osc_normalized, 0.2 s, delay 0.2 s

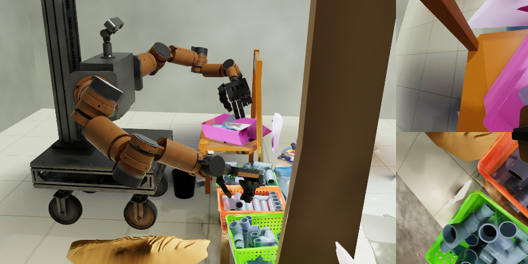R 576 -371 145, -16 -15 -98, -98 -6 17, 49, tips -94 -74 149, -103 -124 152, -78 -141 151, -37 -90 43, -19 -109 35. L 548 310 315, -1 37 -93, 77 -59 -24, 63, tips -96 72 151, -112 137 155, -87 154 152, -37 90 43, -18 109 35. Camera 568 -1835 973, -10 93 -34, 99 11 0

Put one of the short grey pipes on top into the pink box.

[0.000, 0.000, 0.000, 0.000, 0.000, 0.000, 0.36, 0.000, 0.000, 0.000, 0.000, 0.000, 0.000, 0.000, 0.000, 0.000, 0.000, 0.000, 0.000, 0.000, 0.000, 0.000, 0.001, 0.005, 0.015, 0.000, 0.000, 0.000, 0.18, 0.000, 0.000, 0.000, 0.000, 0.000, 0.000, 0.000, 0.000, 0.000, 0.000, 0.000, 0.000, 0.000, 0.000, 0.000]
